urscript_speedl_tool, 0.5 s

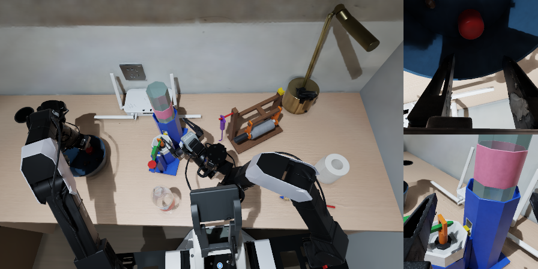R -116 649 360, -69 -10 71, 72 -10 69, 83. L -476 770 378, -9 97 21, -95 -15 27, 41. Camera 851, -4 88 46, 100 5 0

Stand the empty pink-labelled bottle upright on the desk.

speedl(in_tool([0.017, 0.029, 0.049, -0.35, 0.11, 0.12]), a=5) # right
rq_move(43) # right
speedl(in_tool([0.001, 0.000, 0.003, 0.00, 0.01, 0.00]), a=5) # left
rq_move(150) # left
